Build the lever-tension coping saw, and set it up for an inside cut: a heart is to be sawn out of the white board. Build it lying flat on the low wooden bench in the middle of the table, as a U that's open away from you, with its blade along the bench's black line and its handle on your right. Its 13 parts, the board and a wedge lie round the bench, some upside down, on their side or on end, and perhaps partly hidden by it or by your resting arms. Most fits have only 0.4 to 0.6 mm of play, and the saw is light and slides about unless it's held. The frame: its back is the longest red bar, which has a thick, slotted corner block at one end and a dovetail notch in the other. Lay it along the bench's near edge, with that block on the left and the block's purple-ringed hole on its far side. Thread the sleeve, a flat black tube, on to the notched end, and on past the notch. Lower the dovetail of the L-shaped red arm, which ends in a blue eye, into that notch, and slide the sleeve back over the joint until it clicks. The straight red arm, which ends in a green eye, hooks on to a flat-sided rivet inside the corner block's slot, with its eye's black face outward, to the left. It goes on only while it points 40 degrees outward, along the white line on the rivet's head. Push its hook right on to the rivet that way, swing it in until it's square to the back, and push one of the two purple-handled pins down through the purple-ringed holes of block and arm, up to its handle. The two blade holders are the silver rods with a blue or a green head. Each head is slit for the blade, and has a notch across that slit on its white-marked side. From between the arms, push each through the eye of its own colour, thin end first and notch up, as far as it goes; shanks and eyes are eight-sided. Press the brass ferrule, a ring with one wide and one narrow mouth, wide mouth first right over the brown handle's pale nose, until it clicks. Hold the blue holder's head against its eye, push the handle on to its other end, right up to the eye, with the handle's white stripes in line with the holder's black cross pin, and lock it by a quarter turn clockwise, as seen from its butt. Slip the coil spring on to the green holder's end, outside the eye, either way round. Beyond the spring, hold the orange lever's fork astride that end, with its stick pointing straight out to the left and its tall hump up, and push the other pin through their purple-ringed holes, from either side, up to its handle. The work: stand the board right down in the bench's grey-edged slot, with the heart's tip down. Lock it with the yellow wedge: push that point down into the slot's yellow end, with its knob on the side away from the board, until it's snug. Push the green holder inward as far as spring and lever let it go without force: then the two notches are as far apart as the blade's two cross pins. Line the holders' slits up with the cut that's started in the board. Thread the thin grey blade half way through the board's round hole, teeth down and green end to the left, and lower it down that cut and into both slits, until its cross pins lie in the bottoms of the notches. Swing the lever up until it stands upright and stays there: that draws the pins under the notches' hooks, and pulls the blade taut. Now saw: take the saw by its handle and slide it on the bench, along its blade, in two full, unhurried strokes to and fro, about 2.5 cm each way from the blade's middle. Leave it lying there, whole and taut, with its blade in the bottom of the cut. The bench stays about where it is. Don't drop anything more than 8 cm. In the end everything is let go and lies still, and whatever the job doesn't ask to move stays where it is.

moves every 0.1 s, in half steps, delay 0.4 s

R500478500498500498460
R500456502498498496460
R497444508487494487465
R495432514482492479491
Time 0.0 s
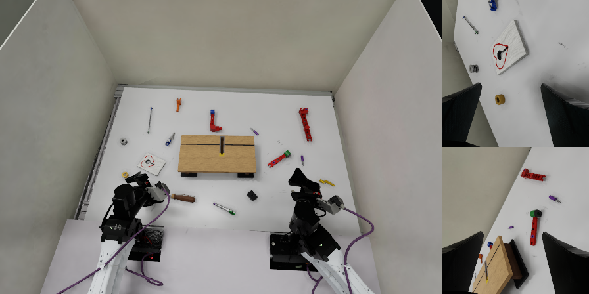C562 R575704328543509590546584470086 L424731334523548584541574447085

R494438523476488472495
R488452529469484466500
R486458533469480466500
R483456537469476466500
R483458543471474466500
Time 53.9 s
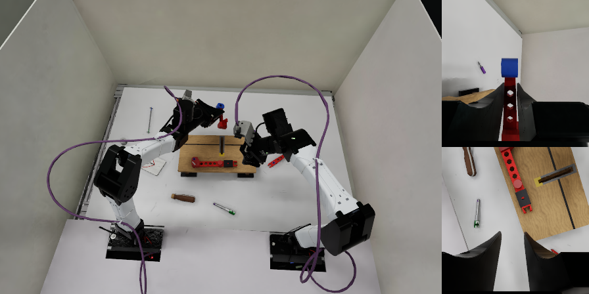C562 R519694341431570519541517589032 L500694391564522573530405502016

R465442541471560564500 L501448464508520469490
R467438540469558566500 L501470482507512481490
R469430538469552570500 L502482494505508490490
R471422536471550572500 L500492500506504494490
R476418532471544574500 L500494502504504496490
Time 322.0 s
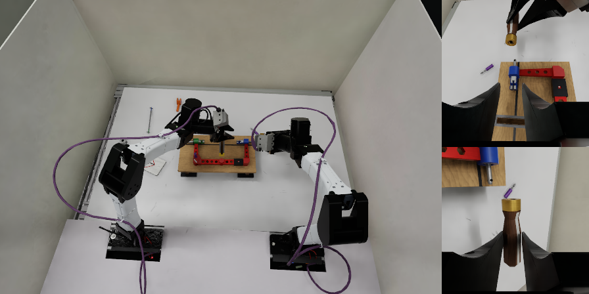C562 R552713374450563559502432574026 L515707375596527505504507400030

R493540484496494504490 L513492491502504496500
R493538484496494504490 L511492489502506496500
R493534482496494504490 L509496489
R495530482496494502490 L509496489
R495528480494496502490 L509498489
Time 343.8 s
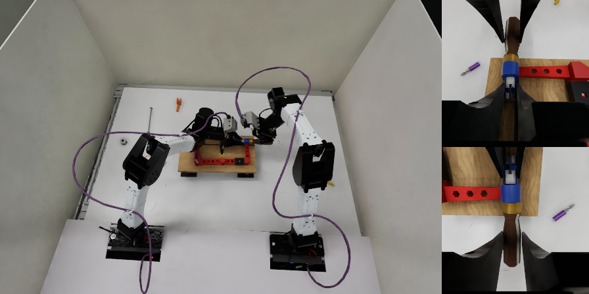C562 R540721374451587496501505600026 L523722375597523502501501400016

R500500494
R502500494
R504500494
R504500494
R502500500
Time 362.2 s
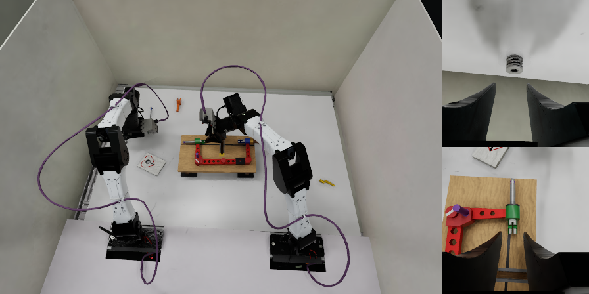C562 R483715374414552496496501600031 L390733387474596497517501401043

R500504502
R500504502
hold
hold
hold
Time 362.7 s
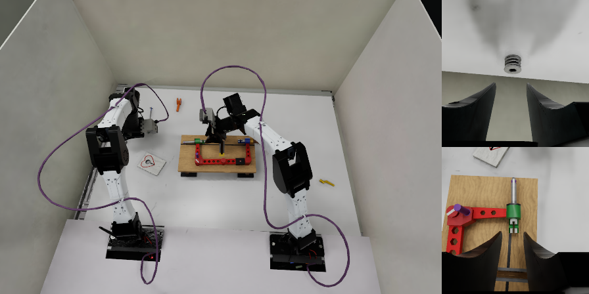C562 R483715374415552496496502600031 L390733387474596496517500401043

hold
R498496502
R500496502
R492506503500500502500 L500508500
R486516503 L498516498
R480524503500500504500 L498526496
R476528504 L496534496
R476524502 L496536502
R480520497 L495534508
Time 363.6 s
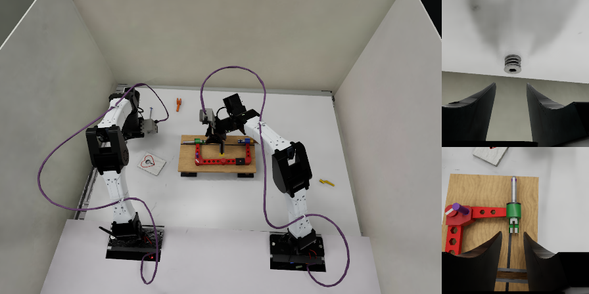C562 R483716374415552495496502600030 L390733386474596496517500401043

R488518495 L497528512506502500500
R492518495 L497528512
R496516494 L497526510
R498516494 L497524508
R497516492 L497524508
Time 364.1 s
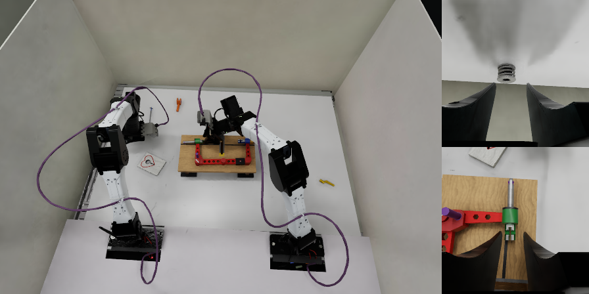C562 R480719375414551495494500600030 L389738384474596494518498402043

R497516492 L497526508
R498514494 L499522508
R496506498 L499518508
R498500500500500502477 L499512508
R500500500500500500477 L501508508
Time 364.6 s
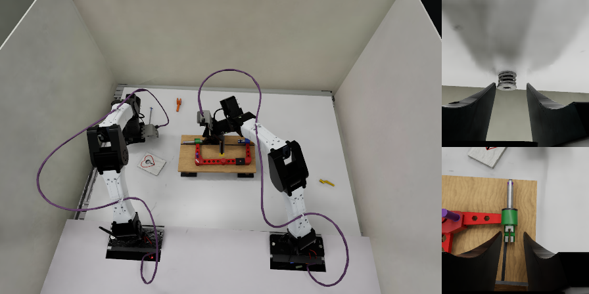C562 R480720375414551495495501600030 L388741385474596495517499402043

R502500500500500500484 L501508508
R502500500500500500492 L501508508
R502500500500500500492 L500508506
R502500500500500500492 L500506504
R502496500 L500504500500500500472
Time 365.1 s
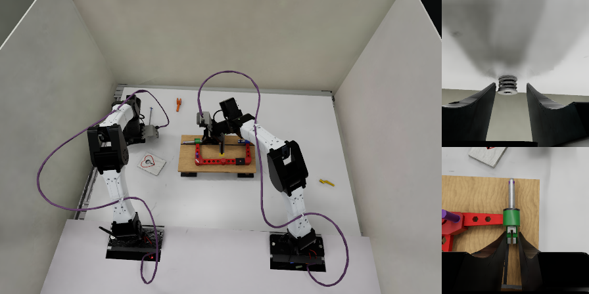C562 R479721374414550495495501600016 L388742385474596495517499402043

R502494500 L500502500500500500472
R502494500 L500500500500500500479
R502494500 L502500500500500500488
R502494500 L500500500500500500488
R502494500 L500500500500500500488
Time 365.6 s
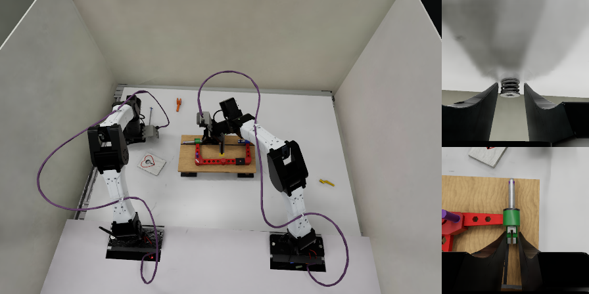C562 R479721374414550495495501600016 L388743386474596496516501401028

R502494500
R502494500
R502494500
R502494500
R500494500
R502494500
R502494500
R500494500
R502494500
R500494500
R500494500
R500494500 L500492498
R500494500 L500482498
R500496500 L500466498
R500496500 L500450498
R500496500 L502422494
R500496500 L502394496
R500496502 L523378486503502486490
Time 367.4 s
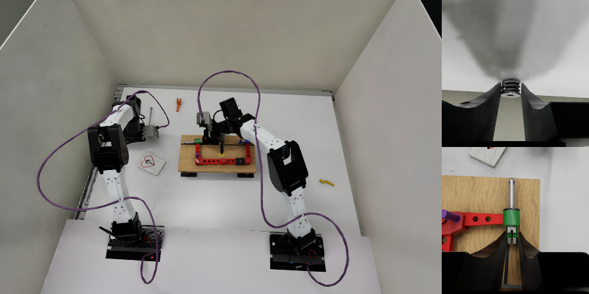C562 R479721374414551495495502600016 L388743386474596496516501401028

R500496502 L546366475504504472490
R500496502 L582402466506508449490
R500496500 L608442466505510433490
R500496500 L626482467506512421490
R500496500 L638508464502514414490
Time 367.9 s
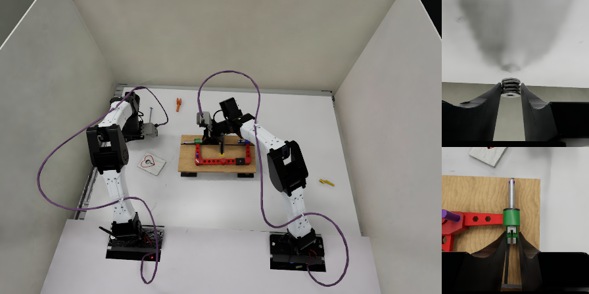C562 R479721374414551495495502600016 L390735384477597493516497401028

R500496502 L644506468506512409490
R500496500 L647488481513510409490
R500496502 L646464492523506408490
R500496500 L646446497527506406490
R500496502 L640432500529504406490
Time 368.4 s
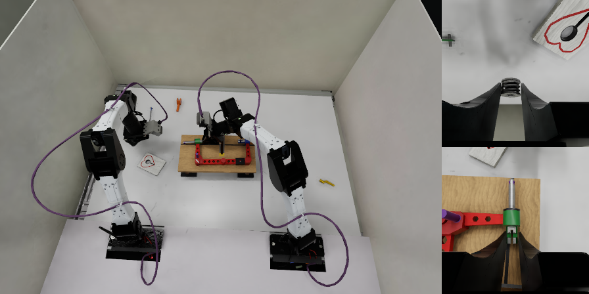C562 R479721374414551495495502600016 L408735377518598490508489401028

L637422502529502406490
R500496500 L623416503530498410490
L611408504530496414490
L593402507530496422490
R500496502 L581400510529494428490
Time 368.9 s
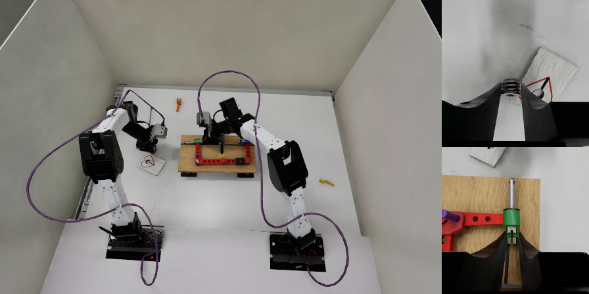C562 R479721374414551495495502600016 L428736372558581494502491400028

L567402513527494436490
L557406514526494440490
L550420522523496452490
L546432529519496463490
L540448525516498473490
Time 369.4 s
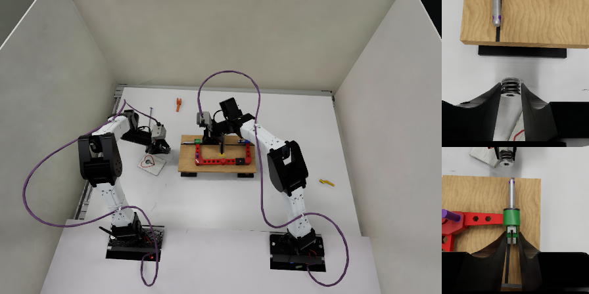C562 R479721374414551495495502600016 L444730369586551501502499400028

L537462517511498479490
L537466509507500483490
L538468505505500486490
L536462505505500486490
L534458504505500486490
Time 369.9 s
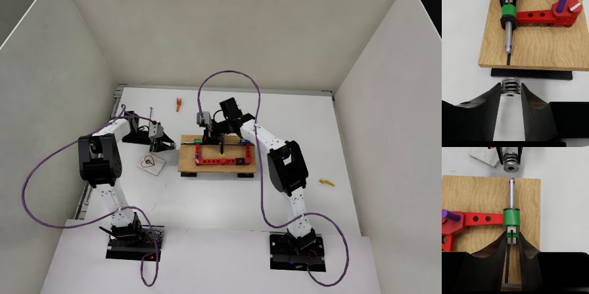C562 R479721374414551495495502600016 L449726373594534507505507400028

L532452506507500485490
L530448506507502487490
L528446504507502487490
L526448502507502487490
L522448502507502487490
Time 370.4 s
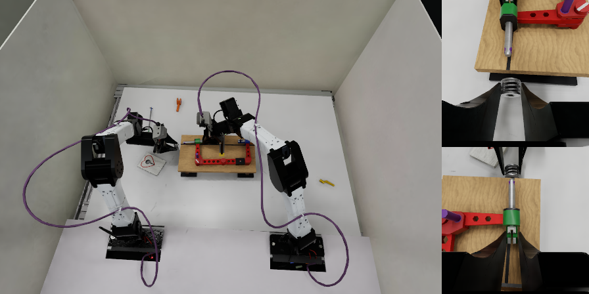C562 R479721374414551495495502600016 L452728373594533508506506400028

L520448501507502487490
L520450501505502488490
L520450499505502488490
L520454499505502488490
L514468499503502490490
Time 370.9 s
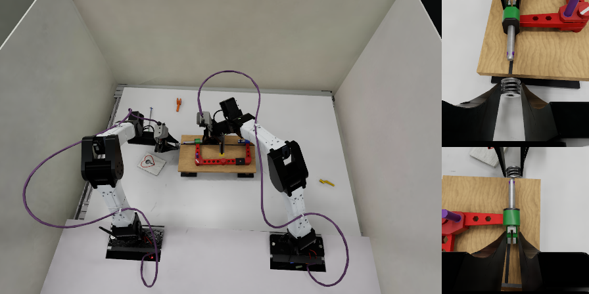C562 R479721374414551495495502600016 L453728373594533508506507400028

L514480497501502490490
L512488497499504492490
L512490497499504492490
L512490497501504492490
L512490499501502492490
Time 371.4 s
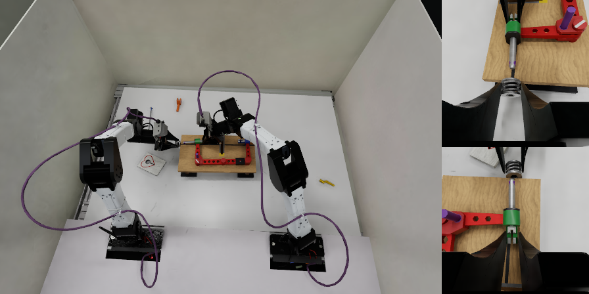C562 R479721374414551495495502600016 L454723374595531509507509401028

L510490499501502492490
L510492499502502494490
L508494497
L508496497
L506498498
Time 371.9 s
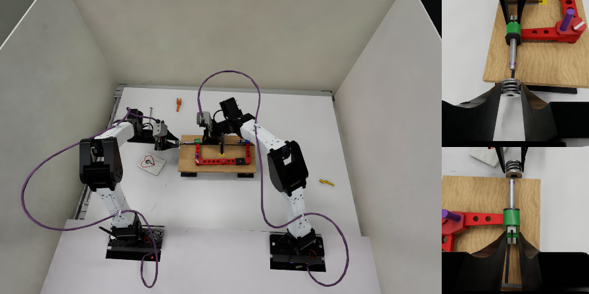C562 R479721374414551495495502600016 L454723374595530509507509401028

L506498498
L504500498
L504500498
L504500498
L504500498
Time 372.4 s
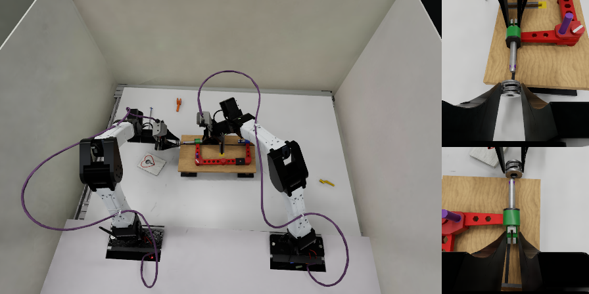C562 R479721374414551495495502600016 L455722374595529509507509401028

L504500498
L504500498
L504500498
L504500498
L504500498
L498498498
L492498499
L490498501
L490492501
L490488499494498496490
L490488499492498495490
L490486499489498493490
L490488499490498495490
L490494499492498495490
L480514503492496507490
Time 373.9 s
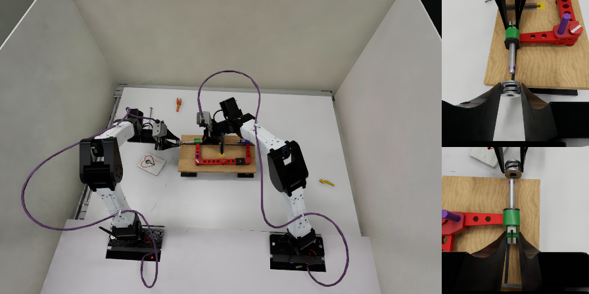C562 R479721374414551495495502600016 L455721374596528508506511401028

L470528506493494515490
R496500498 L468532506493494517490
R496500496 L469532508493494517490
R496500496 L471532508493494517490
R496500496 L473534508495494516490
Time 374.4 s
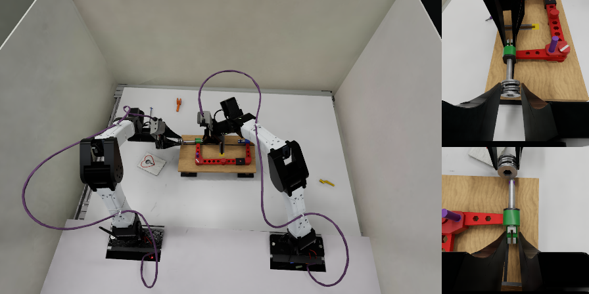C562 R480721374414551496496502600016 L458716372598518506504509401028

R496500496 L474534506497494518490
R496502496 L476534506499496518490
R498502496 L482532503499498516490
L490526501499500514490
L494520500501500512490
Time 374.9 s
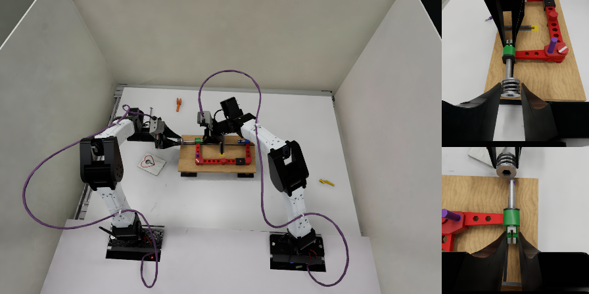C562 R480721374414550496496502600016 L457716373598518507506506400028

L496508500501500508490
hold
hold
hold
hold
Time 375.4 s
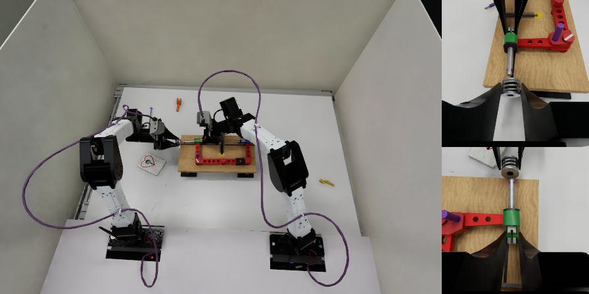C562 R479720374414550496496501600016 L455720373597524507506506400028

L500496500
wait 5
L502498502
L506498504498500502490
L508498503
L510496503
L510496503
L514496501500502502490
L514496499
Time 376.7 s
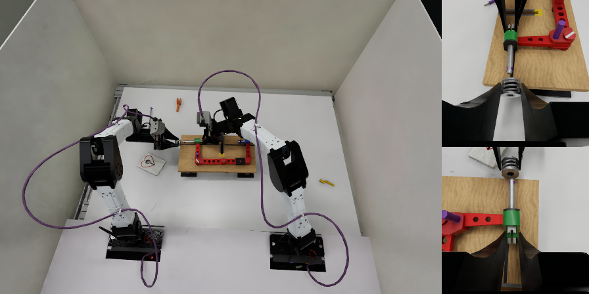C562 R479720374414550496496501600016 L455720373597525507506505400028

L514496497
L510496495
L510496495
L510496495
L510496495
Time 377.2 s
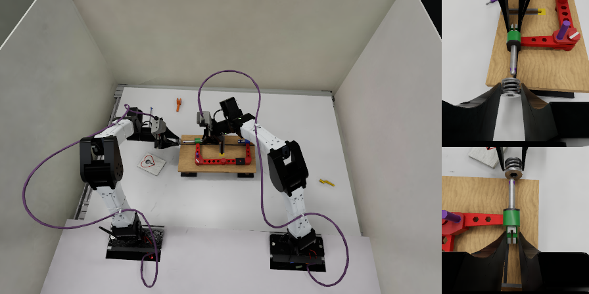C562 R479721374414550495496501600016 L455720374596526508507506400028

L510496495
L506496496
L502496498
hold
hold
hold
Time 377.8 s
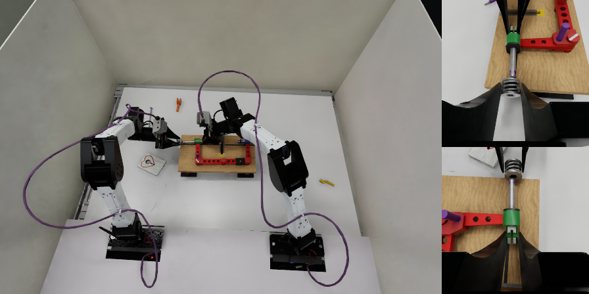C562 R479721374414550495496502600016 L456720374596527507506505400028

L502498502498500498490
L506498504496498498490
L508498503
L512498503
L512498503
L512500503
L512500501
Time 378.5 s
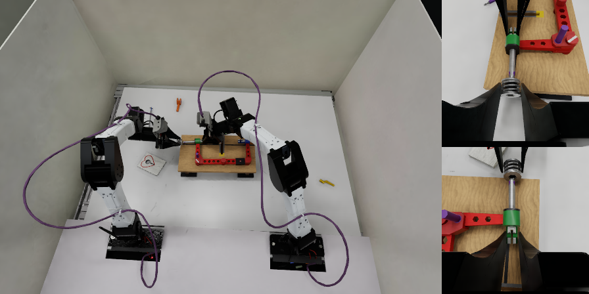C562 R479721374414550495496502600016 L456720374596527507506504400028

L514500501
L516498503
L514498505
L512500505
L512500505
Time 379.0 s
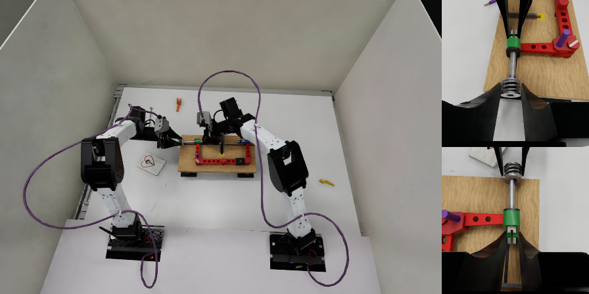C562 R479721374414551495496502600016 L458720374596526507507502400028

L512500505
L512500505
L512500505
L510500505
L510500501
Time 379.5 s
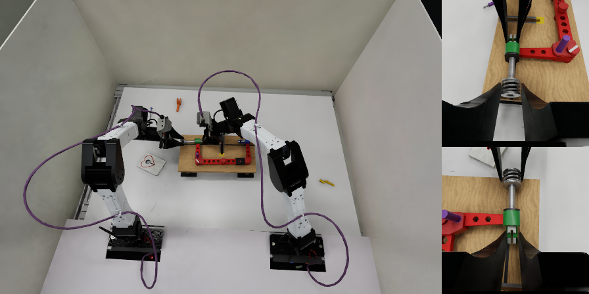C562 R479721374414550495496502600016 L461719374596526507507502400028

L512502499502502500490
L510502499
L508502499
L504502500
L504502500
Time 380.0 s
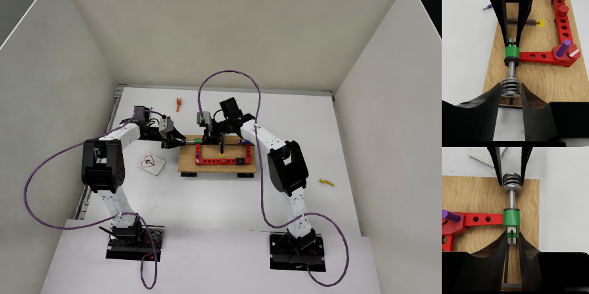C562 R479721374414550495496501600016 L462719374596526507507502400028

L504502500
L504502500
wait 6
L504500504
L509500509502498500490
R500502500 L513500509
L515502509
L511500507
R498502500 L509500507
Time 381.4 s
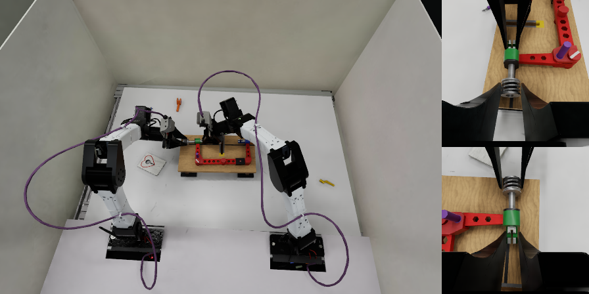C562 R479721374414550495495502600016 L464719374596526506506503400028

R498502500 L509500507
L511498507
L511500507
R498502500 L511500507
L508500503502498504490
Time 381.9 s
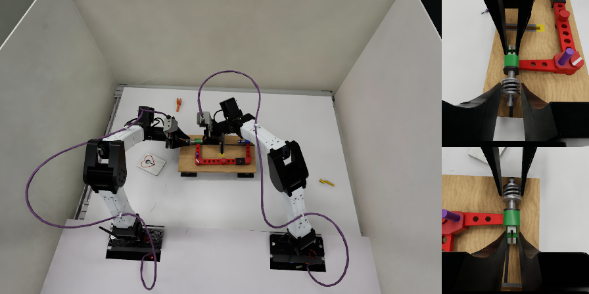C562 R480721374414551496496502600016 L467720374597525506506502400028

L508502499
L504504500
hold
hold
hold
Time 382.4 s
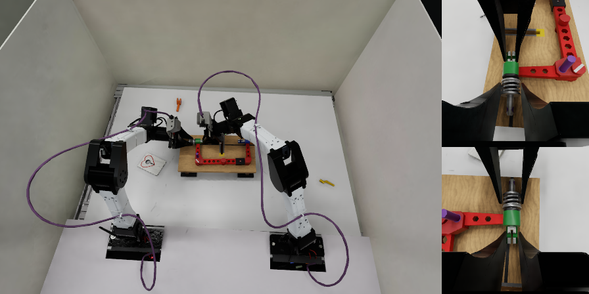C562 R480721374414551496496502600016 L470720374597524505505502400028

hold
hold
hold
hold
hold
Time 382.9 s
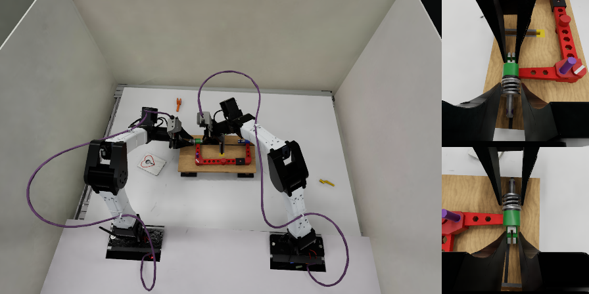C562 R480721374414551496496502600016 L470720374597524506505503400028

hold
R500500500500500500514 L500502500500500500514
L500500498
R500500500500500500514 L502500498500500498516
R504504500 L500496502500500496505
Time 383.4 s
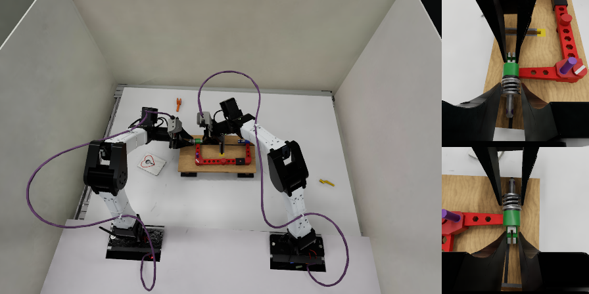C562 R480721374414551496496502600016 L470720374596526507506503400028

R506506500 L498492504
R506506500 L496490506
R506506500 L496490506
R506506500 L496490504
R510496499 L494486504
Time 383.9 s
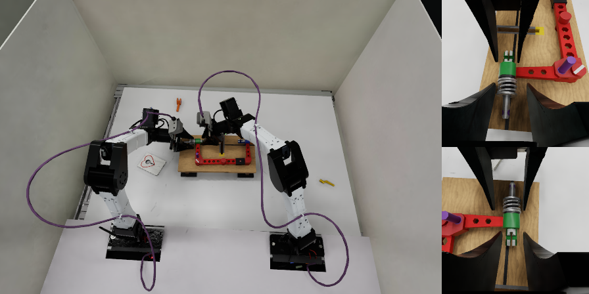C562 R479720374413549495495501600030 L471721373596526506506502400044

R516488501 L492482503
R524472500 L488476501
R532454506 L484470501
R539426509 L478460502
R541400513506502502500 L474450504506502496500
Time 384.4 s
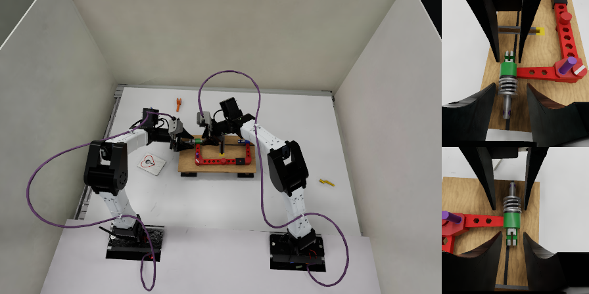C562 R479720374413549495495501600030 L471721373596526506506502400044

R559388534506514496500 L470442500506504496500
R574390549503524490500 L468438498504504494500
R607440568496544476500 L470418494502504494484
R634490583489560465500 L469400490500504494484
R661534585483572455500 L473412512499496510488
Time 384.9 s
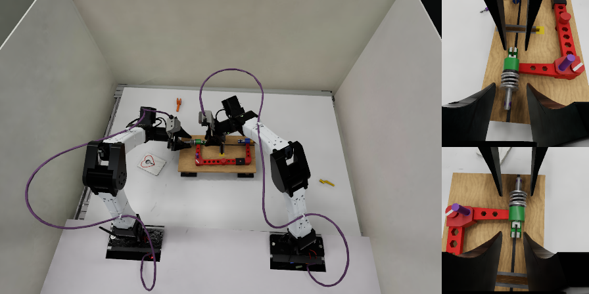C562 R483717372415552493495505600030 L468719374596527507507501400044

R671548586481578453500 L476432534496486524500
R676548580483580453500 L473502564493468541500
R680548575483582453500 L466564591490452553500
R685552565483584455500 L460594613492436551500
R691558556483584455500 L459600633497426546500
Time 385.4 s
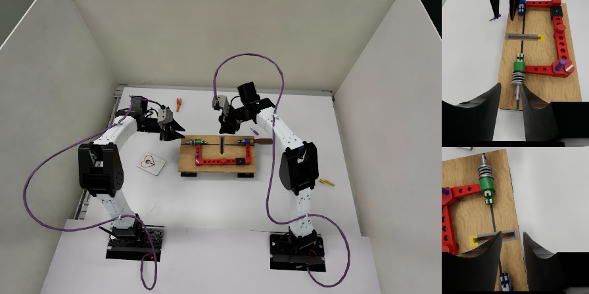C562 R504712385426566514525508596030 L462704378595529509508505400028

R649570541487568463500 L454594642500416534500
R608584526488550473500 L450584646504410526500
R559594516491530481500 L450556642511408513500
R529590518495518488500 L452532638518406505500
R518564525499512492500 L453512628526408492500
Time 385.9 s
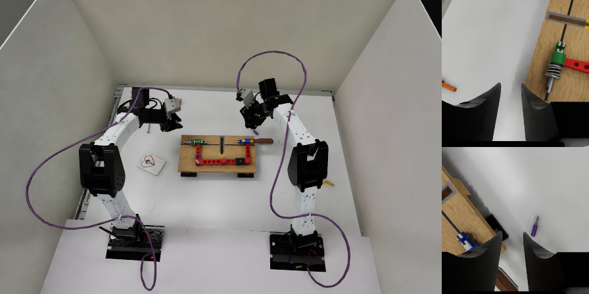C562 R531718395452581533562505578030 L458711392580551532533508406028

R514542523502510494500 L454500618529408486500
R514524521504510496500 L455490605532412476500
R513518519504508496500 L455480597536414469500
R513518517502508496500 L458480583538420465500
R513518513502508496500 L459482573537426463500
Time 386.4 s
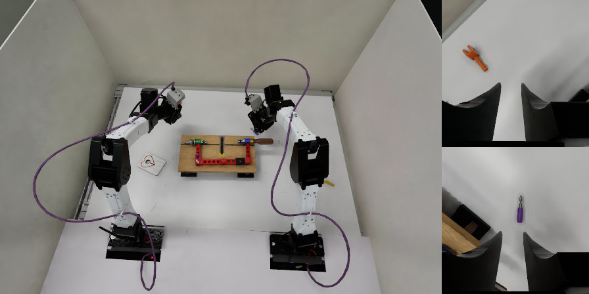C562 R540730396464587534573504568030 L451720414548552571576516437028

R513516511502506496500 L464502557534440467500
R511514509500506496500 L467520546530450472500
R508510505 L472550534523464480500
R504506502 L480572526517476489500
L486572527514484495500
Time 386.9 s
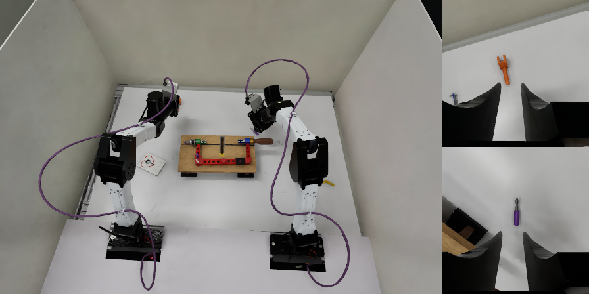C562 R541731398465586536575502567030 L447718426522532592597507475028

R500492502 L490564531512488497500
R498490502 L492532529512490499500
R498490502 L492504527512490499500
R498490502 L494478527514492499500
R500490502 L494468527516492499500
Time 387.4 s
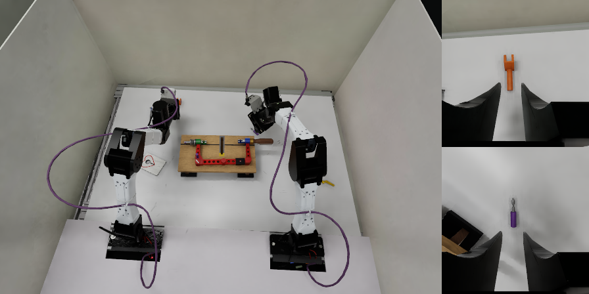C562 R542733398467588536576501565030 L445733429513527596599501487028

R498490502 L494474525514492499500
R498492502 L494478523512492499500
R498492502 L493482519510494499500
R500492502 L497496510506496500500
R500494500 L498508502
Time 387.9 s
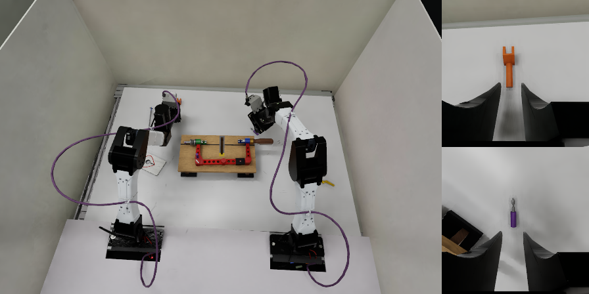C562 R542733398467588536576501565030 L445735430512526596599501487028

R500496498 L498510498
R498496498 L500506498
R500496498
R500496498
hold
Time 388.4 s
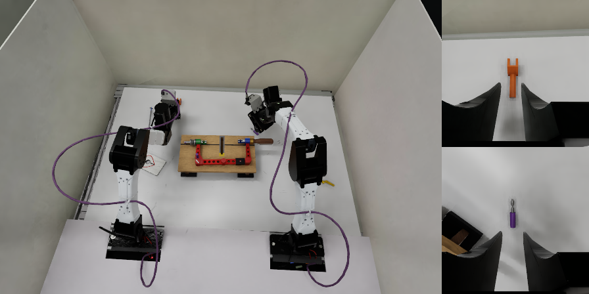C562 R541733398467587536576501565030 L444733433509521597600501490028

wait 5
R498506502 L505516512
R498514504 L506530522500498500500
R498516504 L506530524
R496526506 L506540522
R495536508 L503536520
R495540510 L502526524
R495548508 L499522520
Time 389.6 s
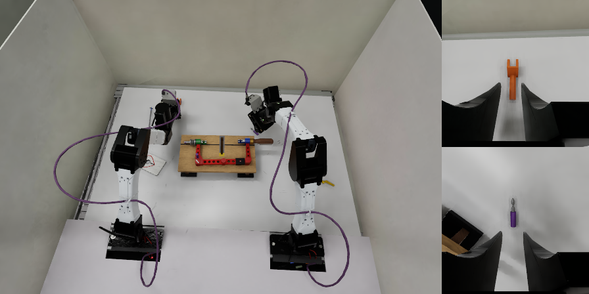C562 R542733398467587536576501565030 L444734434509521597600501491028

R496556506 L499518514
R496564502 L497516512
R496566500 L497512510
R496568498494500500500 L497510508
R496568496494500500500 L496510504
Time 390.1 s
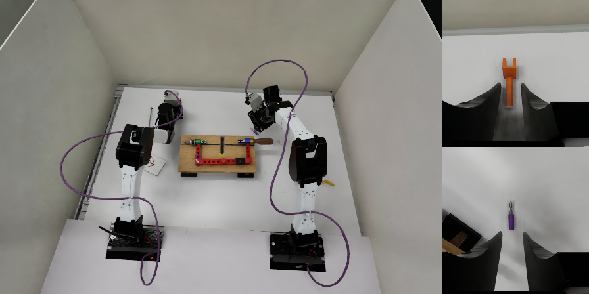C562 R541732400467586539576500565030 L445740438509522597600501490028

R496568494494500500500 L496508504
R495564492492500499500 L496508504
R497558490492500499500 L496508504
R497554490492500499500 L496506502
R497550490492500501500 L496504502
